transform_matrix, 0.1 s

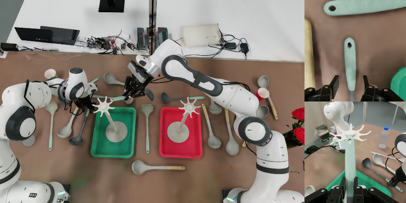R 456 118 375, -52 65 -56, 78 62 0, 18. L 510 416 20, -28 4 -96, -15 -99 0, 48. Camera 25 -16 1267, 42 0 -91, 4 -100 2
right matrix: -0.344 0.783 -0.518 0.456 0.439 0.622 0.648 0.118 0.830 -0.004 -0.558 0.375; gripper: 0.018
left matrix: 0.949 -0.146 -0.279 0.510 -0.140 -0.989 0.043 0.416 -0.283 -0.002 -0.959 0.020; gripper: 0.048

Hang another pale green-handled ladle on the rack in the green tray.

right matrix: -0.348 0.784 -0.514 0.456 0.446 0.620 0.645 0.115 0.825 -0.005 -0.566 0.375; gripper: 0.000
left matrix: 0.950 -0.145 -0.278 0.513 -0.139 -0.989 0.043 0.415 -0.281 -0.002 -0.960 0.018
